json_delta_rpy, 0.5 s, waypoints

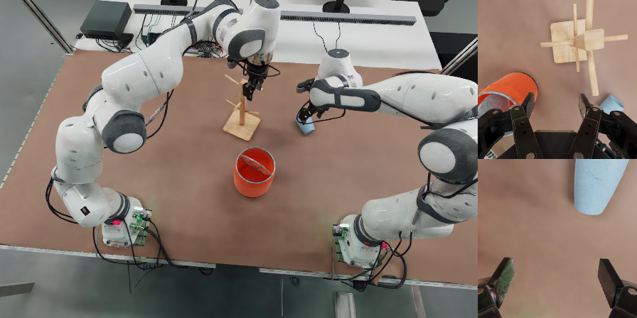R 459 -299 188, -12 -3 -99, 52 -85 -3, 80. L 445 -21 369, -4 2 -100, 88 -48 -4, 60. Camera -160 -3 1097, 40 3 -92, 8 -100 1

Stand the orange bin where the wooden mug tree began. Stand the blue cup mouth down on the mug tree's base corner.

{"right": {"position": {"x": 54.8, "y": -31.9, "z": -76.9}, "rotation": {"roll": -1.9, "pitch": 0.2, "yaw": -5.4}}, "left": {"position": {"x": -111.6, "y": -47.6, "z": -27.6}, "rotation": {"roll": 1.3, "pitch": 2.2, "yaw": -4.3}, "grip": 0.65}}
